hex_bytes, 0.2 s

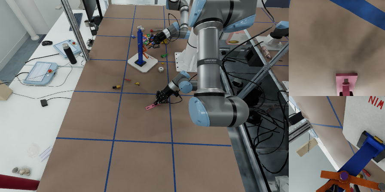R 37 840 1128, -81 36 -45, 56 70 -44, 28. L 93 981 611, -63 70 -33, 45 -1 -89, 11. Camera 1006, 0 82 57, 100 0 0

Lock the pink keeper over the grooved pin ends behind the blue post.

800800800800800800AD57627FB769800800800FFF
